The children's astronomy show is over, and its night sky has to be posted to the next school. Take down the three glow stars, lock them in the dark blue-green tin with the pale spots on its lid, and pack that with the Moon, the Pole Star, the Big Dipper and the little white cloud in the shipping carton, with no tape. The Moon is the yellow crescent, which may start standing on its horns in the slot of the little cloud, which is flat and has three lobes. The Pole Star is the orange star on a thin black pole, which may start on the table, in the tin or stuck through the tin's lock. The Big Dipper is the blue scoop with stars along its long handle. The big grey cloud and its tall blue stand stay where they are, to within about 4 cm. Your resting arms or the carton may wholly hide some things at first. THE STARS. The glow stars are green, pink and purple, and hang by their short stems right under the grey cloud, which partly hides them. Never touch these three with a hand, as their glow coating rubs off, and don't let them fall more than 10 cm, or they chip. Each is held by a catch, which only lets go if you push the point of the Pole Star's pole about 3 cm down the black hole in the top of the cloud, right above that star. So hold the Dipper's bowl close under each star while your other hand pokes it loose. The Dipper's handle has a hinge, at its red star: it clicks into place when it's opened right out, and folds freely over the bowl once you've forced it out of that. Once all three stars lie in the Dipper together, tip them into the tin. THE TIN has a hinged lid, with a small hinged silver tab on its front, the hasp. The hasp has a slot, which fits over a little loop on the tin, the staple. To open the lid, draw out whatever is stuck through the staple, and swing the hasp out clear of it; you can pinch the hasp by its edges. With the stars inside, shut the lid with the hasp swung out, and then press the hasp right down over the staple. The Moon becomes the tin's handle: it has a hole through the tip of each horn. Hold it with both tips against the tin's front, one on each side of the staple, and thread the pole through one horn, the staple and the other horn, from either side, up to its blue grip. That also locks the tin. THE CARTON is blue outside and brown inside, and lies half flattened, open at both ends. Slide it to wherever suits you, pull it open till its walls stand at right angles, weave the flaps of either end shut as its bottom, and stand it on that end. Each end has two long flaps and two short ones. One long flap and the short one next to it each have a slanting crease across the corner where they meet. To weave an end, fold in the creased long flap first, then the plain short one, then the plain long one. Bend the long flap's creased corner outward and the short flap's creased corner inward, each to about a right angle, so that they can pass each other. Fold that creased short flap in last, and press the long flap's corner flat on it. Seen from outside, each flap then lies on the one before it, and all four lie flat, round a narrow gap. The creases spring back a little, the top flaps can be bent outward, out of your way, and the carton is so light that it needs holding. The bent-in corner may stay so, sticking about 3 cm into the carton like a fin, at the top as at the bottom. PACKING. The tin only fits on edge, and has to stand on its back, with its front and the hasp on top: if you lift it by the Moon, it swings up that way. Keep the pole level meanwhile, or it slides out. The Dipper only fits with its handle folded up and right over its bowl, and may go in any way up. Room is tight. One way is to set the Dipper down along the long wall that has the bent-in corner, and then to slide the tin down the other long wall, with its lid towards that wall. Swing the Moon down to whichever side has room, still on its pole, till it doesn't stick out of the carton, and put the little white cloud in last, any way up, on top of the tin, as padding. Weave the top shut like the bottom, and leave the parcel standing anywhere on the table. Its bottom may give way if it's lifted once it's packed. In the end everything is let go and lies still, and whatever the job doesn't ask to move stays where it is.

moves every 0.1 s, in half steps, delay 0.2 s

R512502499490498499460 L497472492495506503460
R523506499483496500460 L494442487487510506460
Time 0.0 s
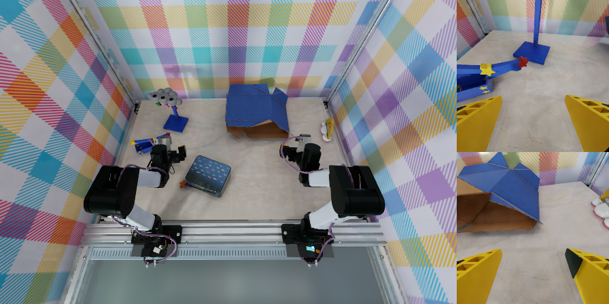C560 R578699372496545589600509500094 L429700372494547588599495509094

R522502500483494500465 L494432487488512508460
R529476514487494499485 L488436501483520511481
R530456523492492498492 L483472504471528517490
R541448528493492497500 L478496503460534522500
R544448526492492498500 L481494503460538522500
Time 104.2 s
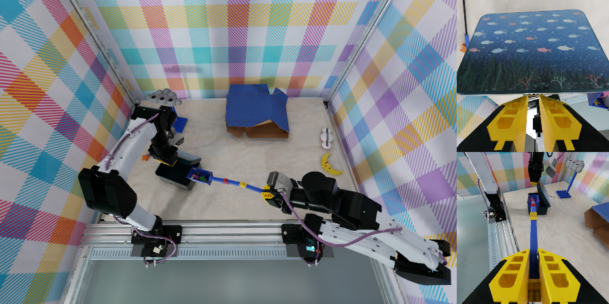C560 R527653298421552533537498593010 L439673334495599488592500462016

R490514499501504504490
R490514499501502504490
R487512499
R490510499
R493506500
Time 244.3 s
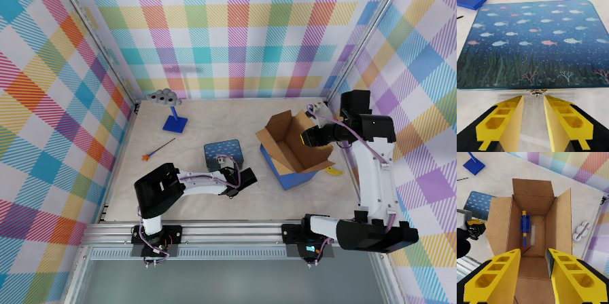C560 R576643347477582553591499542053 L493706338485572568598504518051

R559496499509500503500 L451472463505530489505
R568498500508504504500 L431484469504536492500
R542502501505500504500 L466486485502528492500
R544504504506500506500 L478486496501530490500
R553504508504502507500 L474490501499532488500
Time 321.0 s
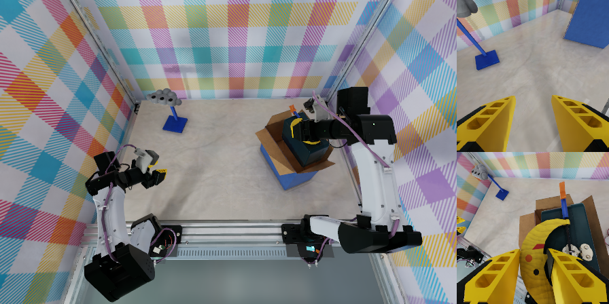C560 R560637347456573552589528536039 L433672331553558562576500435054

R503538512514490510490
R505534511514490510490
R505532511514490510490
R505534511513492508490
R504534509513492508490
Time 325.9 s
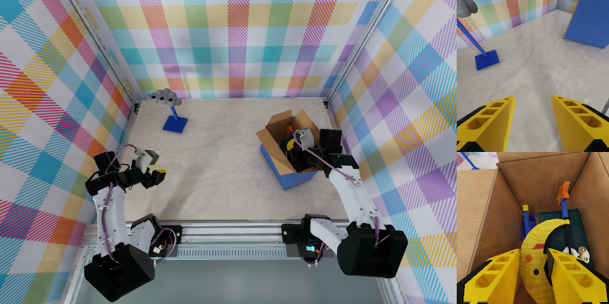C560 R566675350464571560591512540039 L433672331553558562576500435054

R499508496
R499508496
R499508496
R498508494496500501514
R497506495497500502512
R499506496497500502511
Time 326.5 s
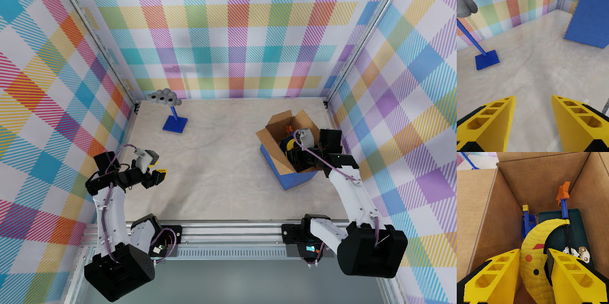C560 R566675350464571560591512540039 L433672331553558562576500435054

hold
hold
R496498498
R496498498
R499498498
R499498498
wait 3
R502482484493500500500 L522494504502492496460
R503468472488500501500 L547488509502486492460
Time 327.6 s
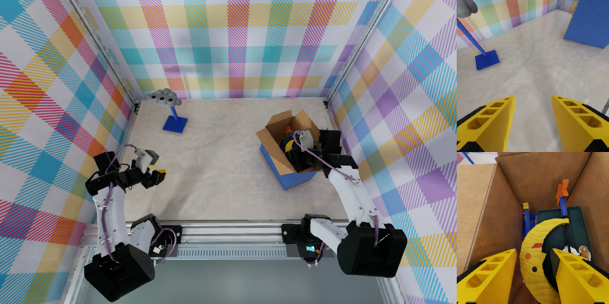C560 R566676349463572559590513541050 L433672331553558562576500435054

R504438471488500501500 L568488508502488492465
R505410479 L568490505503486493485
R503406493 L538498510499482496500
R502398506509498499500 L531502513499480496500
R503398512509498499500 L530502516502482496500
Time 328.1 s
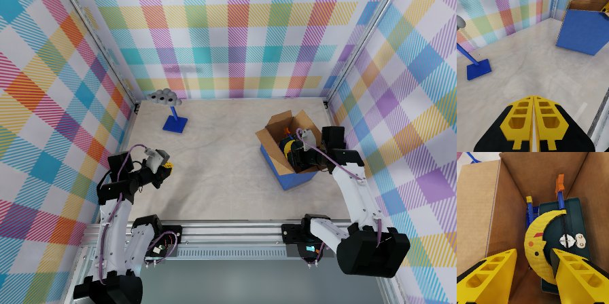C560 R566669344463577552591517538050 L448668330558553562573500432000

R503386519513498498500 L539500512505484497500
R504380524518498498500 L541496511508486497500
R504382524518498498500 L539488515511484498500
R504382524518498498500 L538488518509484496500
R505406518518498498500 L523490520509484496500
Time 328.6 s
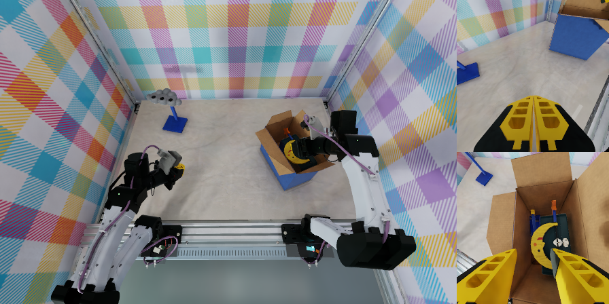C560 R566653346463577552591517538050 L459668329560552561572497431000

R529438529517506496500 L522492522509484496500
R552464542513512494500 L529492519509486496500
R570472561513516491500 L543492514509490496500
R555468557518512491500 L533494517509488496500
R557464556520510487500 L531494520509486496500
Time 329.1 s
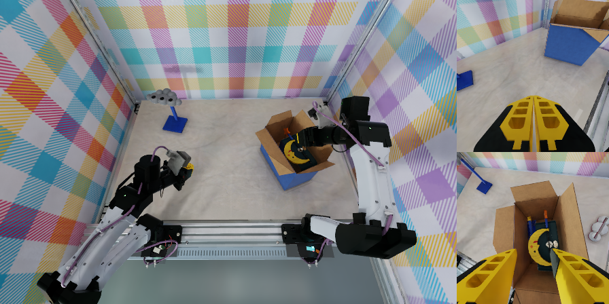C560 R573647351467578554593518531050 L469665327564548560570497428000

R567458561523514484500 L534492518511486495500
R583458574524518482500 L546488515511490495500
R573460566523514480500 L533488517510488493500
R576460570523516477500 L532486519510486493500
R582458572523518477500 L540478517513488491500
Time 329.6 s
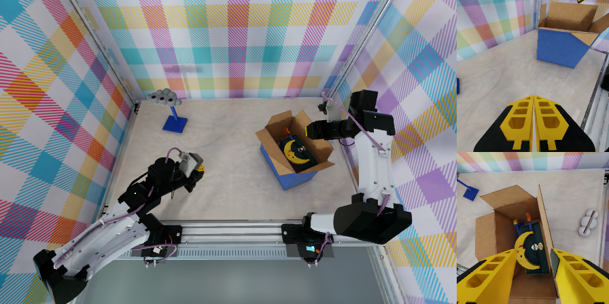C560 R583649358473580554596519520050 L479666326566547559567498426000

R595460581523522477500 L554476512513492491500
R580458569523518477500 L537474516512490489500
R580458569522518478500 L537466519514488488500
R583456570522520478500 L544460519515488487500
R598460578520524477500 L557452513516492484500
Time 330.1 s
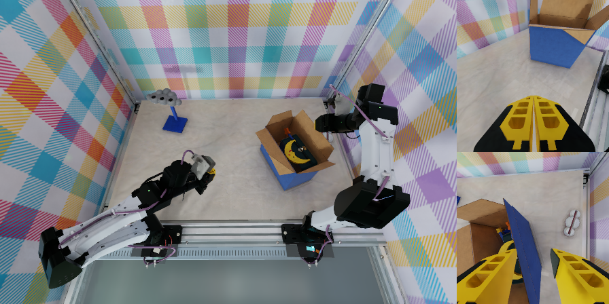C560 R593651365482582555598515511050 L487668325567548557566498425000

R581462564520520479500 L541452518514490486500
R582460565519520478500 L539448519515488483500
R587456569520522477500 L546446518515490483500
R601456579520526477500 L561448512515492483500
R584460564519522478500 L544452516514490486500
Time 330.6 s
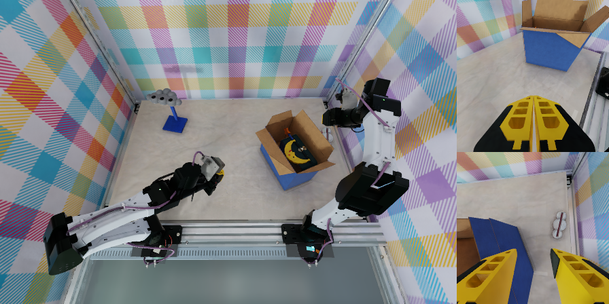C560 R604653373491583555599511500050 L495668324568547556564498423000

R582472565517520479500 L544450516513490484500
R582478568519520478500 L547450516513490484500
R593484577519522478500 L561450512513492484500
R580478565519518478500 L545456513512490485500
R568492558517514479500 L545454513513490484500
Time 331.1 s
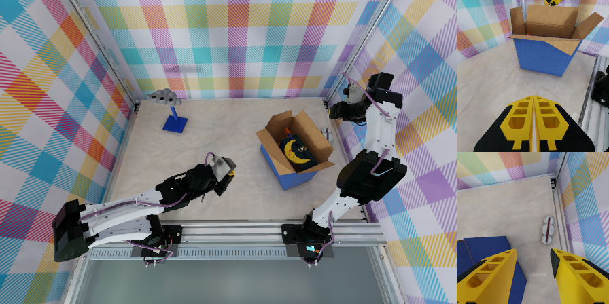C560 R616657382501585553599507488050 L507667322571544554561499421000

R557504553518512481500 L549452513513490484500
R555522557517512482500 L563452511513492484500
R552550552509512484500 L564454510512492482500
R548566547506510487500 L563454511512492482500
R546568544504510485500 L562454509512492482500
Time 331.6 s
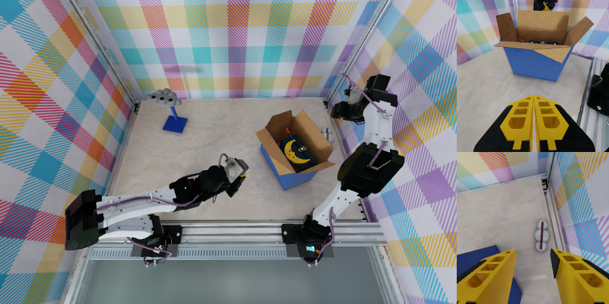C560 R622665387505585552598505482050 L517666321573542554559500419000

R541536540509508484500 L547454512510490483500
R541534543509506484500 L546454510510490483500
R539540544509506484500 L550456510509490484500
R538556542506508487500 L559460509509492484500
R533548535506506487500 L547464509510492486500
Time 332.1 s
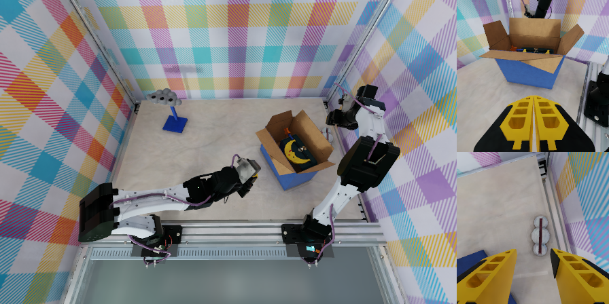C560 R624679389506588547598505479050 L526664320575539553557500418000

R532540534506506487500 L537466509508492487500
R532526534507504486500 L533464509508490487500
R532522534507504486500 L534464508508492487500
R530524530506504487500 L532468508508492487500
R528520527507504488500 L526472509507490488500
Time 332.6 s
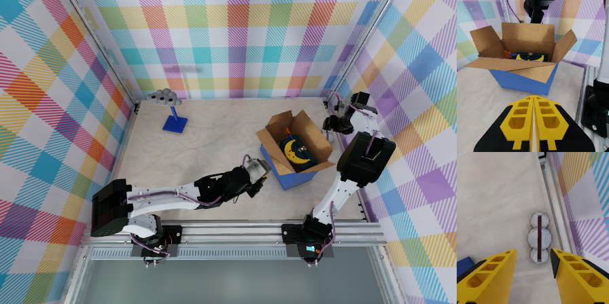C560 R625692390506591542597505476050 L535663319577537552555500417000

R528514527508504487500 L523470509508490490500
R527510525508502487500 L520468508507490488500
R526508528508502487500 L518470509507490488500
R526510528508502487500 L517472510508490490500
R525510527507502486500 L518474509508490490500
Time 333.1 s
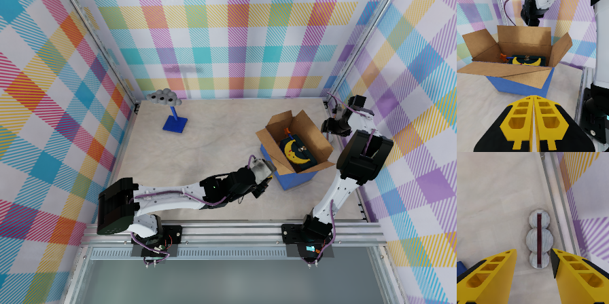C560 R625696390505592540597505476050 L538662319578536551555500416000

R525506527508502487500 L516472509508490490500
R527500525508502487500 L513472508508490490500
R527496525510502486500 L509472511508490490500
R525492527510502486500 L508472512508490490500
R525492527510502486500 L508474512508490490500
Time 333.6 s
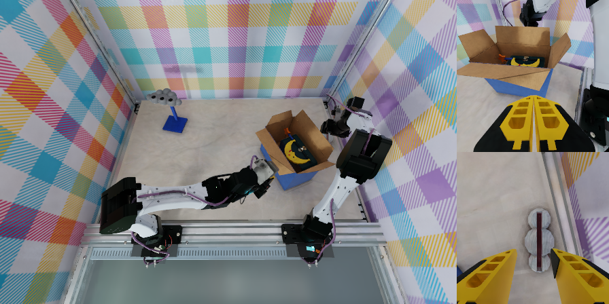C560 R626699390505592538597505475050 L540662319578536551555501416000

R525492527510502486500 L508474512508490490500
R523492523508502487500 L507476510506492491500
R517490518508500490500 L503482508503494493500
R512490514506500494500 L501490504
R507490510505498497500
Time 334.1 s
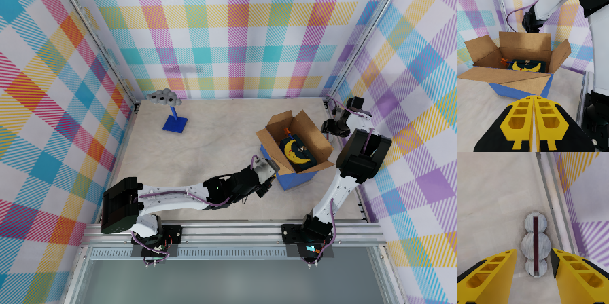C560 R628700392509591540597502474050 L541660320578532554557501418000

R502492506
R501494504 L499504498
R499494503 L499504498
R499496503 L499504498
R499496503 L499504498
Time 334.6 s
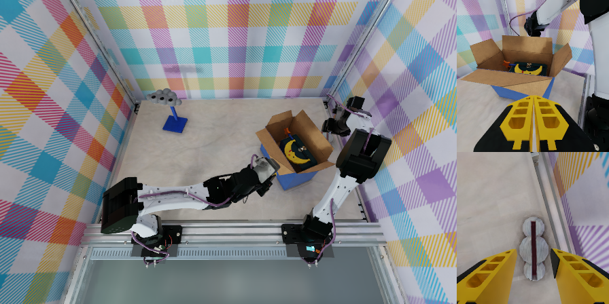C560 R629699393511590542597501474050 L541658320577531556558501419000

R499494503 L499504498
R499494503 L499504498
R499496503 L499504498
L499504498
L499504498
hold
R500508500500500500530 L499504498
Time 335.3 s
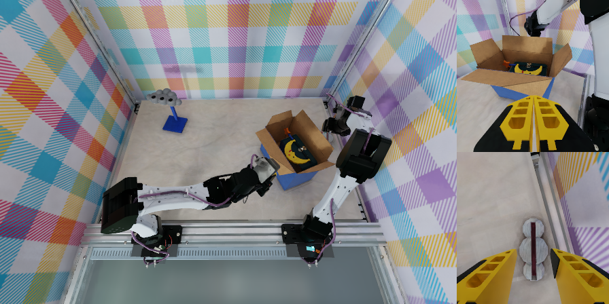C560 R629698394511590542597500475050 L541658320577531556558500419000

R501516504502500499530 L499504498
R501528504501500497515
R499538503
R499550498
R496556493
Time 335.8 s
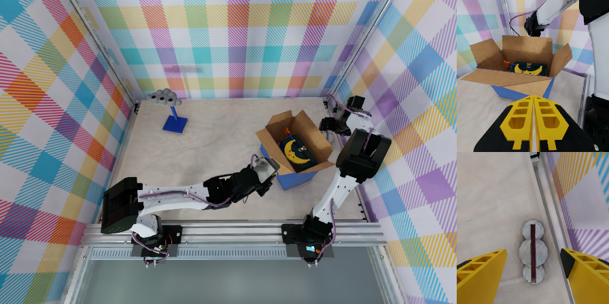C560 R630699395512589544597500475079 L541658320577531556558500419000

R494554492
R493548490
R493540490
R492540488
R491540487494500502500
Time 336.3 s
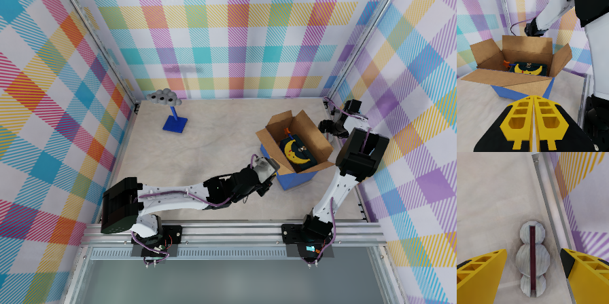C560 R630705396512589544597500475079 L541659320577531556558500419000

R490542485492500503500
R491542482492500503500
R490536485494500502500
R490530485
R491526487
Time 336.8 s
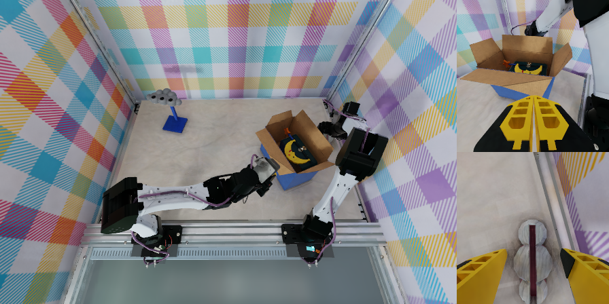C560 R630708395511589543597500475079 L541659320577531556558500419000

R491526487
R491526487
R490526485
R491522487
R494514492
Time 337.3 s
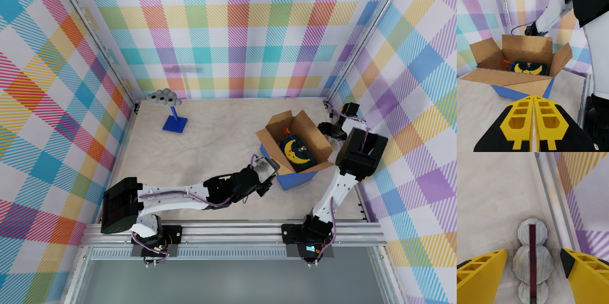C560 R629709394511590543597500475079 L541659320577531556558500419000

R497504499
hold
R498500501500500500494
R500500500500500500494
R502500499500500500488
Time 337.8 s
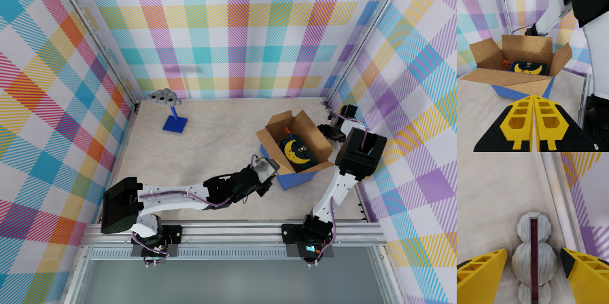C560 R629711393511590542597500475078 L541659320577531556558500419000

R502500499500500500488
R500500500500500500488
R500500500500500500488
R500500500500500500488
R502500499500500500488
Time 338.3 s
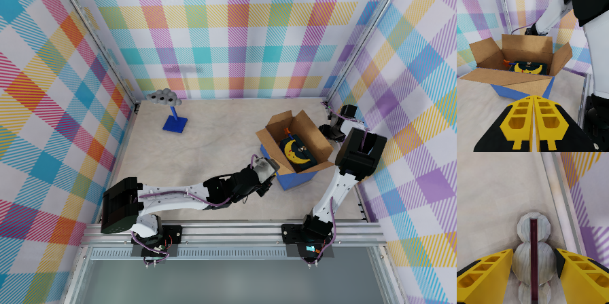C560 R629711394511590542597500475060 L541659320577531555558500419000

R500500500500500500494
R499500498500500500494
R500500500500500500494
R499500498500500500504
hold
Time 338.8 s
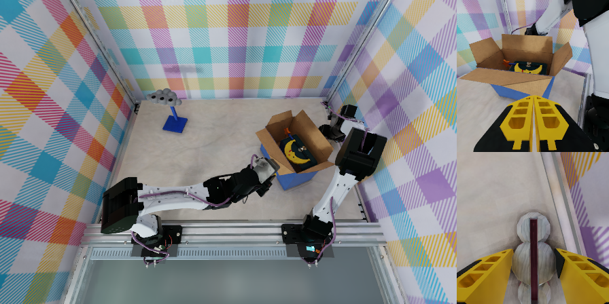C560 R629711394511590542597500475060 L541659320577531555558500419000

hold
R494458487495500503500
R488414475489500505500
R486366476493498504500
R485322481504496502500
R489338491512496499500
R488324489518494495500
R483324482518492498500
R483358485514492500500
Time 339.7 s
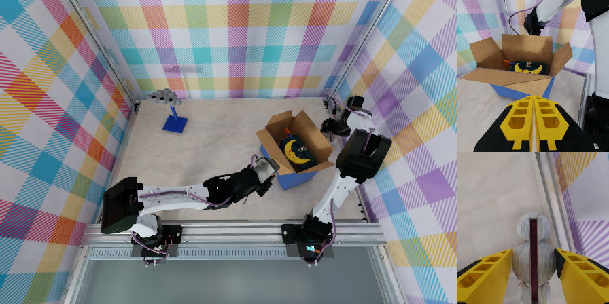C560 R628696391510592539597500475060 L541659320577531555558500419000

R479340483519492499500
R476328478520490501500
R477354480518492502500
R475334481522490500500
R471324474523488502500
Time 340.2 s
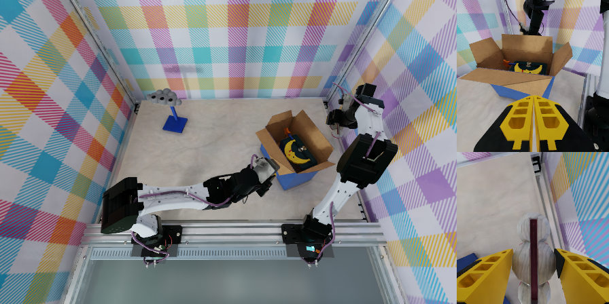C560 R626675390511589545598499478060 L541659320577531555558500419000

R474352476520490501500
R452350465523482502500
R429354449522476500500
R439374456520478501500
R427384455522476500500
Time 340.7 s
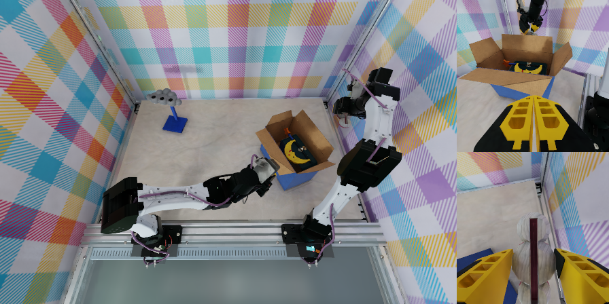C560 R624658389510585552598499483060 L541659320577531555558500419000

R415404449520472501500
R401420442516468502500
R419438451512474504500
R422446451511474505500
R420456445508474504500
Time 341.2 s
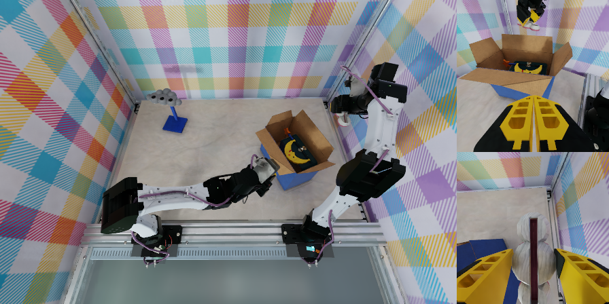C560 R613646382504582558600498495060 L541659320577531555558500419000

R408462434506472506500
R418456442508474504500
R419450441511474505500
R418452439511474505500
R407460433507472507500
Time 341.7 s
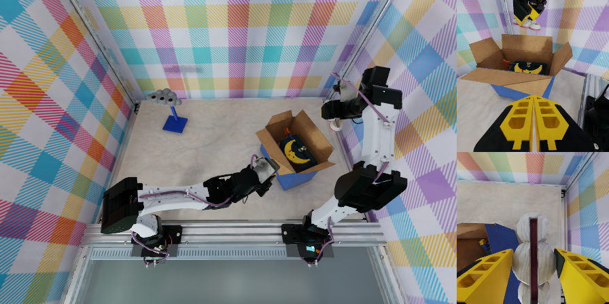C560 R600643374496581558600498509060 L541659320577531555558500419000

R419460441507476507500
R421458440509476506500
R420460438508476504500
R408460432508472504500
R408474432509472499500
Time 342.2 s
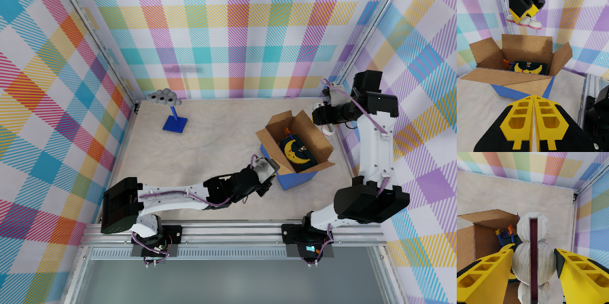C560 R588641367489581558598499521060 L541659320577531555558500419000

R415492434510474493500
R444522453506484487500
R478536481508494480500
R504546502510504476500
R510550508510506476500
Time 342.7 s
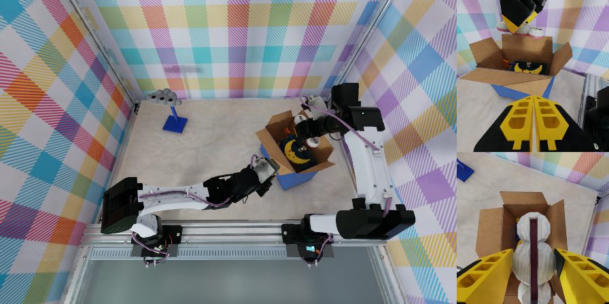C560 R571646356481583552592497538060 L541659320577531555558500419000

R507544507513506477500
R507532510514504478500
R507506510516504484500
R507498510517504489500
R504496509514504493500
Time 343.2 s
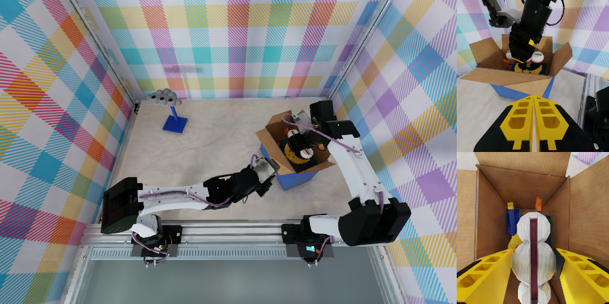C560 R571665355494589546591486540060 L541659320577531555558500419000

R501502504511504495500
R499498503509504496500
R501494504511504498500
R501492504509504499500
R501486504510504501500
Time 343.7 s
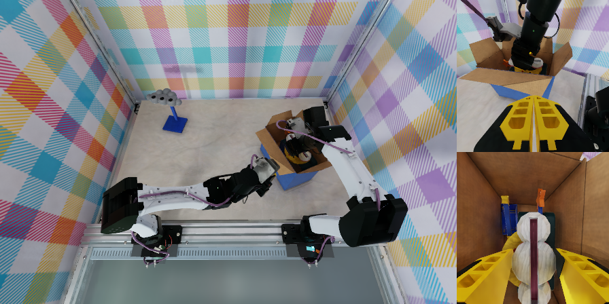C560 R571671355499589545589481540060 L541659320577531555558500419000

R501486504510504501500
R499490503508504502500
R499492503506504501500
R499490503506504501500
R499490503506504501500
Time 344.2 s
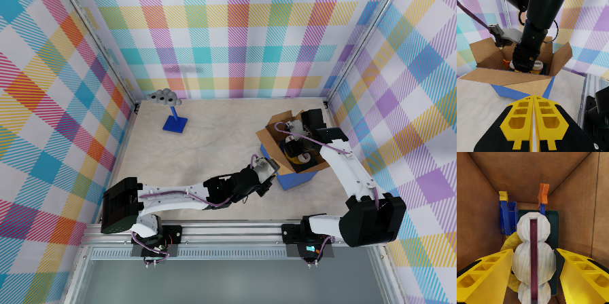C560 R571674354500589545589480541060 L541659320577531555558500419000

R501490502506504501500
R501490502506504501500
R501488502506504501500
R501488502506504501500
R501488502506504501500
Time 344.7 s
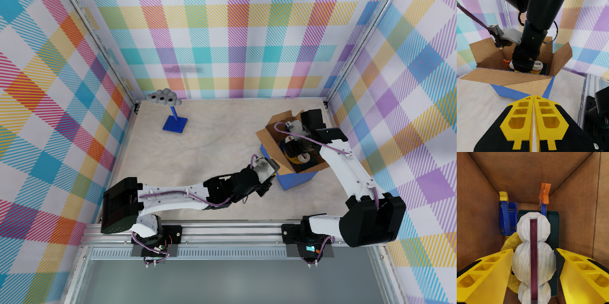C560 R571674355500589545589480541060 L541659320577531555558500419000

R501490502506504501500
R502490499506504501500
R502490499
R500490500
R500490500
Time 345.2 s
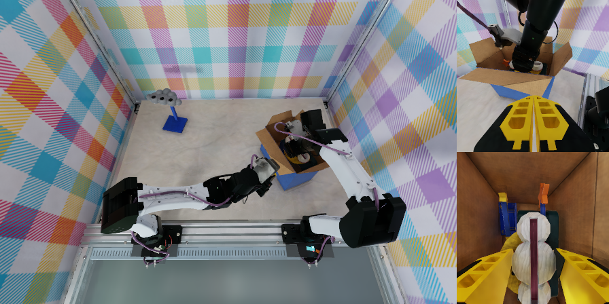C560 R571674355500589546590480539060 L541659320577531555558500419000

R498492501
R498492501
R498492501
R498494501
R498496501
